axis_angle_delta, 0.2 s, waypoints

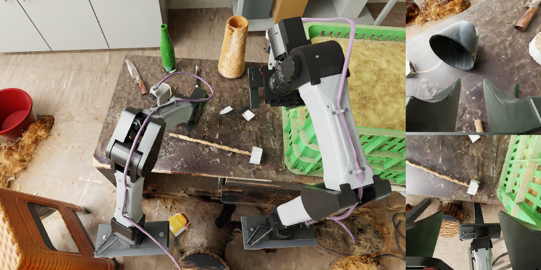R 271 -181 303, 45 -1 -89, 0 -100 1, 87. L 393 170 75, 48 79 -38, 82 -56 -14, 35. Camera -106 19 850, 48 -2 -88, -5 -100 0

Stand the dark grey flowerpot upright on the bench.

left position: 1.0 0.5 0.5; rotation: 0.20 -0.93 0.31 3.7; gripper: 3.4
